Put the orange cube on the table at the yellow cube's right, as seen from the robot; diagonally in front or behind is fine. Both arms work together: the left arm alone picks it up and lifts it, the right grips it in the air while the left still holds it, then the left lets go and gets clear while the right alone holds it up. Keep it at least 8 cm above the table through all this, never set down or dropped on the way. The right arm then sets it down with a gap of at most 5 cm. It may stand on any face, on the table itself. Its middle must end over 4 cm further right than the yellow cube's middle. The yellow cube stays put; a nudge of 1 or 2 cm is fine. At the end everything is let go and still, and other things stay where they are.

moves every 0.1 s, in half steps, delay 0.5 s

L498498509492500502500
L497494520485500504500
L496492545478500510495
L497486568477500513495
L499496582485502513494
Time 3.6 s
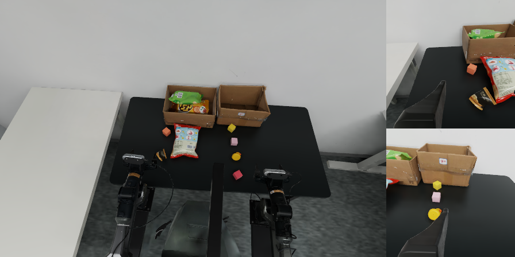C560 R592726334507535593600493495101 L446726349509535593599503490100

L500506585493502510500
L504516584501504510500
L507520583505506511500
L514522583503514510495
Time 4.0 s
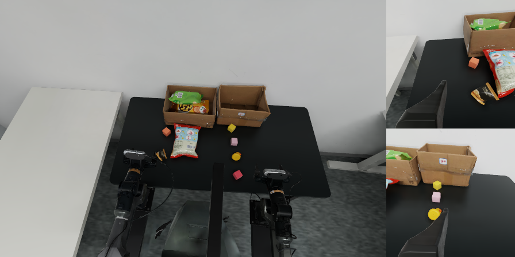C560 R592726334507535593600493495101 L445728352507547588599505489097

L519524582498518509495
L525526574493526504494
L526530568489532505500
L524536560485534500500
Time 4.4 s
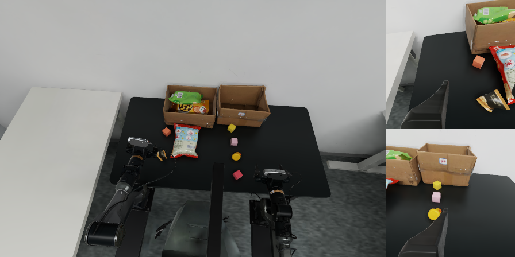C560 R592726334507535593600493495101 L446732364506555583599510487092

L525540557483538499500
L525546551478540496495
L526548547476542495495
L529554542473542493494
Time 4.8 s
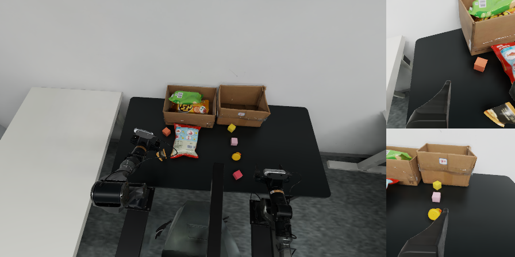C560 R592726334507535593600493495101 L448738376511560579596515475085

L529554535473538493500
L523540522481526493500
L520534519486516494500
L520530517490510495500
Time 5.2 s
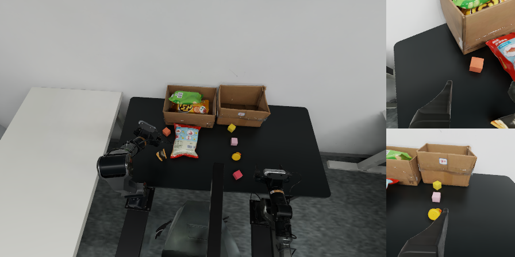C560 R592726334507535593600493495101 L451745386525568568588512455081

L518528520491508496500
L520524517493508496500
L518520513493506496500
L517518510495504497495
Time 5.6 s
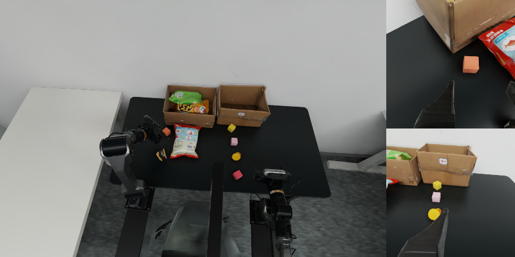C560 R592726334507535593600493495101 L455753391539576553578504438077

L517516508497502497495
L515514508
L513514511
L512512513
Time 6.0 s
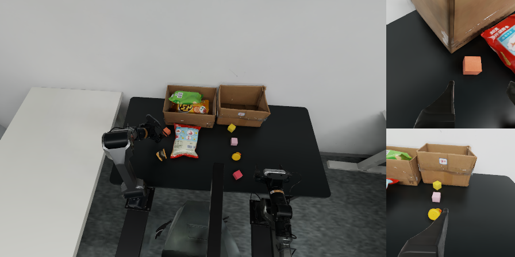C560 R592726334507535593600493495101 L456758394541578548576500435077

L509508510
L504504507
L502500506
L502500506
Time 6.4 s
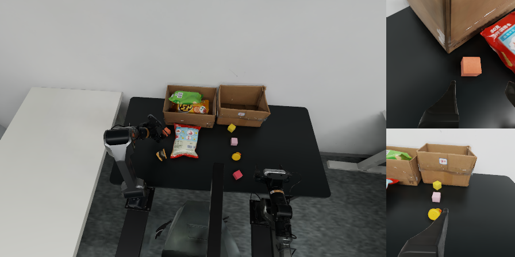C560 R592726334507535593600493495101 L458761395542578545575498433072

L502500506
L501500504
hold
hold
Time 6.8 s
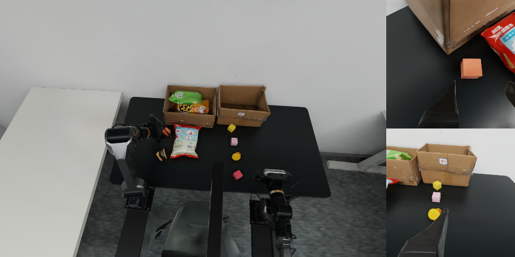C560 R592726334507535593600493495101 L459762396543578545574498433072

hold
hold
hold
L509514510
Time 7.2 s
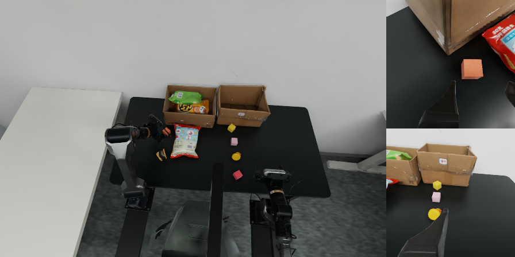C560 R592726334507535593600493495101 L459762396543578545575498433072

L518528520500498500500
L522536527
L518536526502496501500
L513530523
L509526518
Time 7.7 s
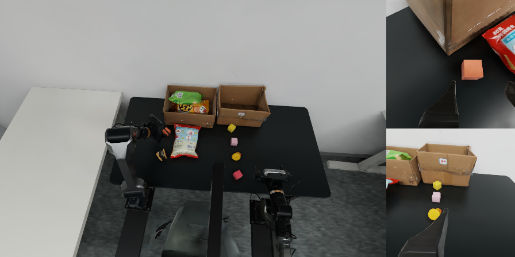C560 R592726334507535593600493495101 L460762396543578546575498434072

L506520515501498502500
L505516511
L505514509
L505514509
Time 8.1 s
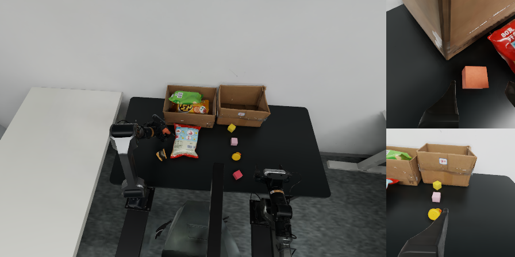C560 R592726334507535593600493495101 L463768400543578546575497434072

L505514509
L504512507
L501508504500498500460
L501504502500498500460
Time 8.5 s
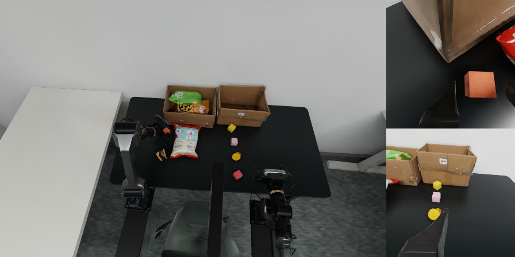C560 R592726334507535593600493495101 L465771402542578547576498435072

L498502501500500500460
L499500498500500500461
L499500498500500500467
L499500498501500502467
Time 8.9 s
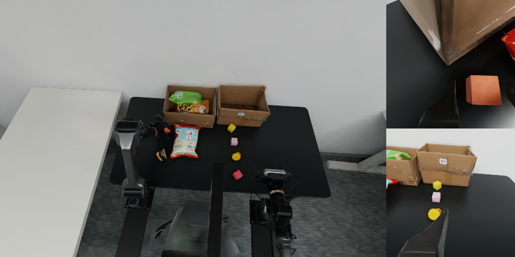C560 R592726334507535593600493495101 L466773404542578547576498435065

L499500498500500500467
hold
hold
hold
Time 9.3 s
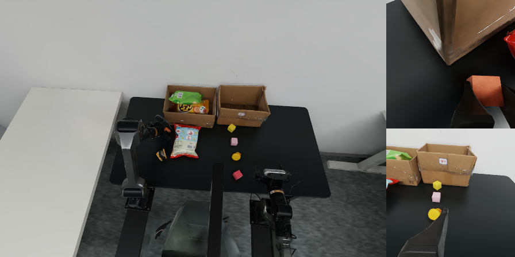C560 R592726334507535593600493495101 L466773404542578547577498436034

hold
R501496512496500499500 L496478495
R505492524489500497500 L493456492499498496490
R505486540488498495500 L493432483499496490490
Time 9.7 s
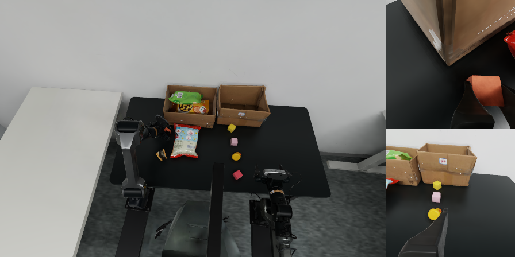C560 R592726334507535593600493495101 L466773404542577547577498436033

R507476554490498493500 L493418477499494484490
R507474560491496492500 L494416473500492479490
R504480563497494490500 L506416465499492473490
R500486565501492489500 L519418459496494470490
R497490563505492490500 L525422457493494469490
R481492564510484491500 L537428454491494467490
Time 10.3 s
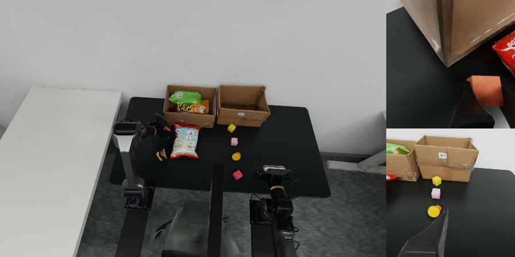C560 R593727337507543590600493495101 L466767402543576548577496437033

R465492566512478492500 L546434451490496465490
R467490551513478494500 L539452462492498473490
R449486540514472498500 L545458462490498474490
R429484529513464501500 L553458460488498474490
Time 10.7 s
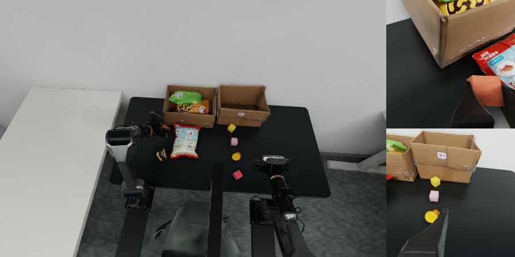C560 R594726346507547588600491497101 L466753397551571549579485441033

R414482519513456501500 L566458454485500471490
R407480508513452502500 L572458452485500469490
R404480499511448503493 L576462453482500468490
R404480490509448504493 L577462457482498466490
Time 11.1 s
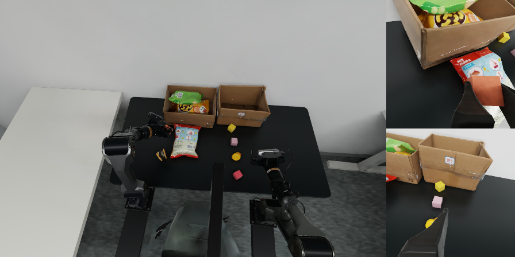C560 R589727354500544590599487507101 L472744391560564548578469445033

R406482483507446504492 L578464459480498466490
R411482482506448505495 L578466461480498466490
R418484484502448506494 L578470461480498468490
R423486485500448506500 L581472462478500469490
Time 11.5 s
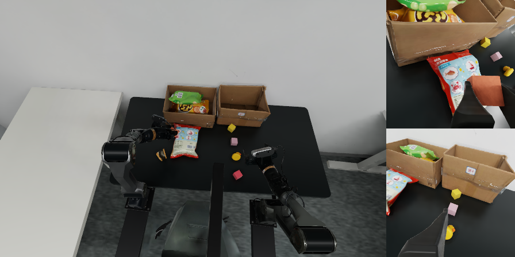C560 R578725356480538590595486527099 L481739384568559544573455448033

R428490489497448505494 L581474464478500469490
R433492490495448506495 L582474466477500469490
R434496496493448504494 L582480466475500470490
R440500501493452504500 L577486470475500472490
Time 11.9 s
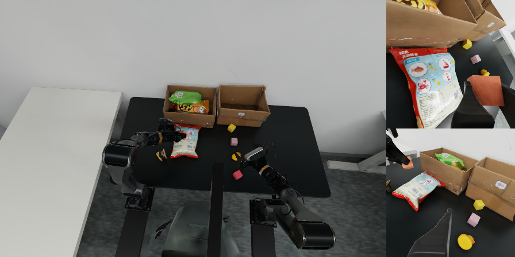C560 R563723354455535582584486552089 L494735377577552538564438455033

R456502500495464504500 L555490480481500478490
R457506504497474503500 L547492484486500481490
R458508506497480503500 L542492488487500485490
R459510510497484503500 L542490488489500484490
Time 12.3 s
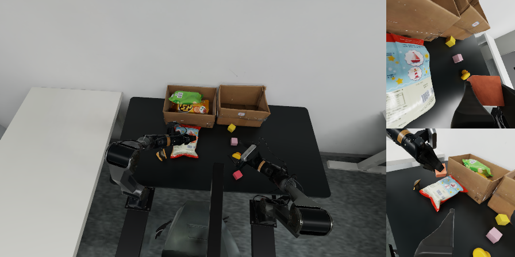C560 R552721352433535565566489574082 L507731371584544532554424463033

R466506512499488502500 L537488491490500486490
R472502512501490502500 L532488497494500487490
R479502512501494502492 L529488498495500489490
R481502512501496502492 L525488499495500491490
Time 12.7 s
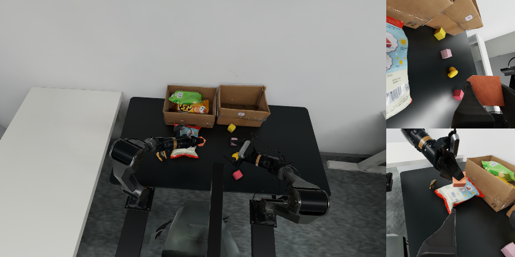C560 R545723353422537550552494585079 L516731367588538528545415472033

R483504513 L525488499497502490490
R483504513 L525488499497502490490
R485506515 L522488498497500490490
R491504511 L516488499498500492490
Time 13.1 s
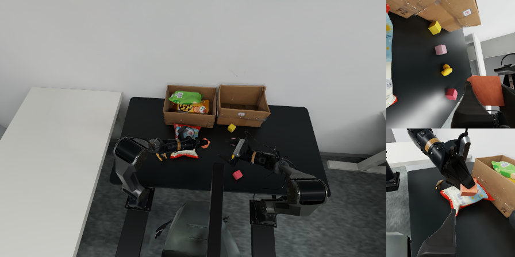C560 R540725354418537544546496589077 L521732365590535526541412477033

R496502509 L511488503498500494490
R500502506 L509490504
R500502506 L507490504
R500502506 L507492502
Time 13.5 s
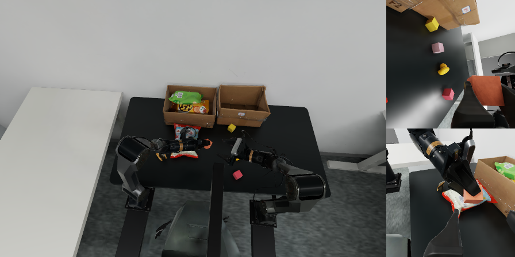C560 R537725355417537542544497590072 L524732364591534525539410479033

R500500506 L507492502
R499500504 L506492500
L504494501
L502496499
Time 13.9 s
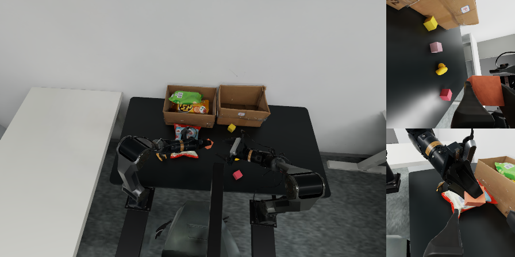C560 R536726355417537542544497590072 L525731364591533525538409481033

hold
hold
hold
R484506509
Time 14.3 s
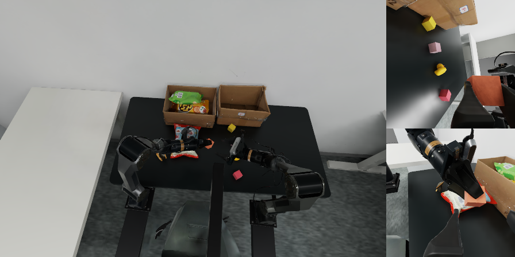C560 R536726356417537543544496589072 L525730364592532524537409480033

R468514518501502502500
R459518524
R461516524
R467512522
R473510516
R479508512501502502500
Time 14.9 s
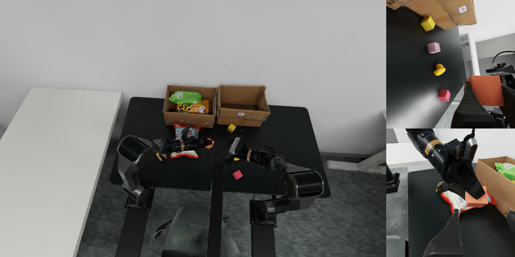C560 R535726357417537542544496590072 L525730364592531524536409480033

R482508511
R484506509
R486504508
R486504508
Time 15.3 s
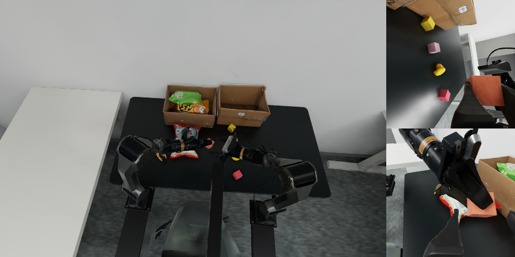C560 R528729360417536543545496589072 L525730364592531524536409480033

R488504508
R491502505502500499460
R496500501502500499460
R498498501501500502460
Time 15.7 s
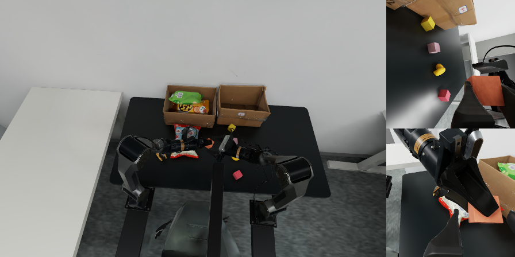C560 R525731362418536544546497589072 L525730364592531524536409480033

R500498500501500502463
R500498500501500502468
R500498500501500502468
R500498500500500500468
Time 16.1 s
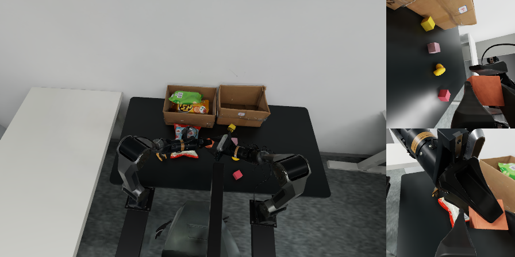C560 R524732363418536544546496589048 L525730364592531524536409480033

hold
hold
hold
hold
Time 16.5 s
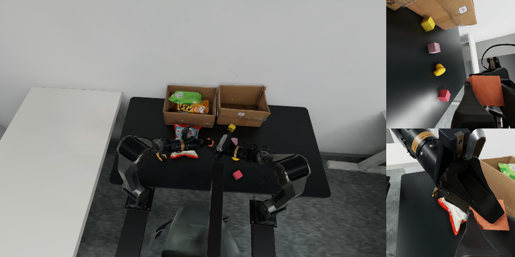C560 R523732363418536544546496589033 L525730364592531525536409480033

L500500500499500498533
L500500500500500500533
L500500500500500500527
L498502501500500500508
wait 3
L480498497501498502534
L462492492501498502534
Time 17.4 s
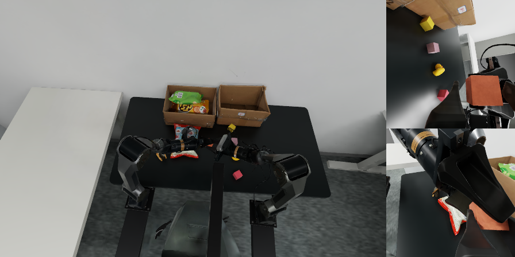C560 R523732363418536544546496589033 L526730364592531524536409480064

L442480486500494500520
L430472481502490499500
R507500504 L426468475502486499500
R515504510499504498490 L424466476502482499500
R528506519497508497490 L425466478500482500500
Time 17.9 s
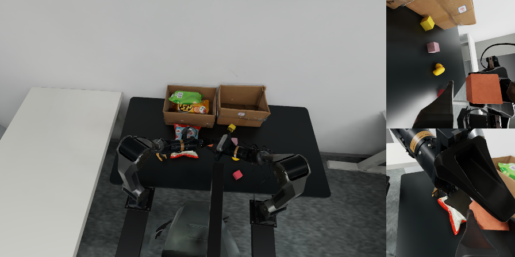C560 R523732363418536544546496589033 L524730364592531525536409481087

R539508526494510495490 L424470480499480502500
R554512536494514493490 L435478483499484504500
R564516542492516494490 L448486486499488504500
R569520545491516492490 L469494492499492504500
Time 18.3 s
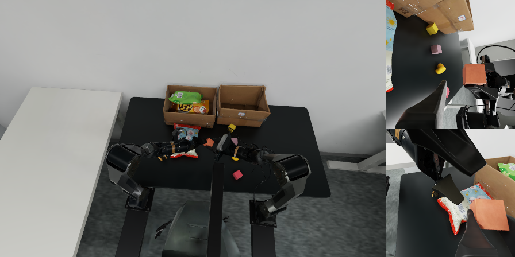C560 R524732364418536545546496589033 L513725361590530531536408483098

R569524545491516492490 L482500497499496504500
R567530543489516491490 L492504500
R569538543487516489490 L494506500
R569540543487518489490 L494506502
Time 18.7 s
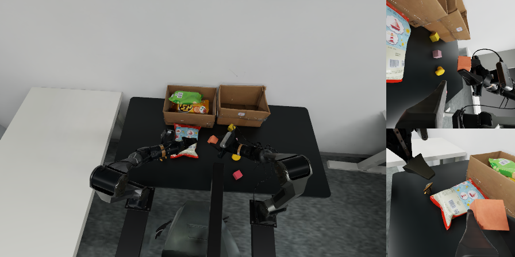C560 R530733368422539549552497585033 L502719358587528540536408486098

R569544543487518489490 L494504502
R568546541487518491490 L496504501
R568548541485516492490
R565550539485516492490
